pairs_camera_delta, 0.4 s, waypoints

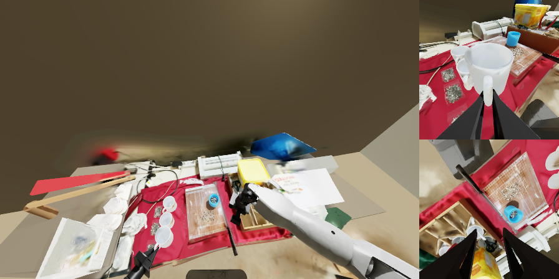R 142 389 693, -18 73 66, -88 -41 22, 44. L -288 590 668, 43 -26 86, 88 31 -35, 13. Base. Camera 1031, 0 -74 -67

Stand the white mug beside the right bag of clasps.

R: position x=+14 y=+1 z=-5 rotation rx=+0.1 ry=+2.5 rz=+2.1 grip=+1 | L: position x=-17 y=+40 z=+18 rotation rx=+0.0 ry=-1.6 rz=-1.5 grip=-13 | base forward=+0 left=+0 turn_left=+0.0
